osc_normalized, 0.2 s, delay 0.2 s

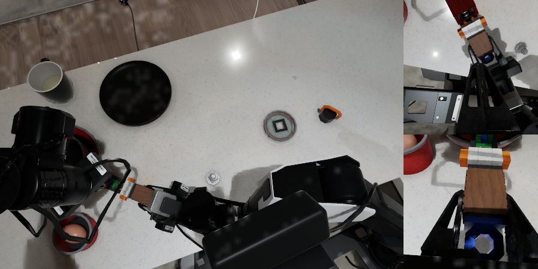R 296 136 75, 66 65 -37, 70 -71 1, 36. L 327 191 209, 7 -17 -98, 32 -93 18, 0. Camera 186 51 718, 29 -13 -95, -41 -91 0

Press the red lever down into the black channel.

[-0.030, -0.025, 0.046, -0.011, -0.007, 0.067, 1.00, -0.036, 0.017, 0.011, 0.002, -0.017, -0.219, 1.00]
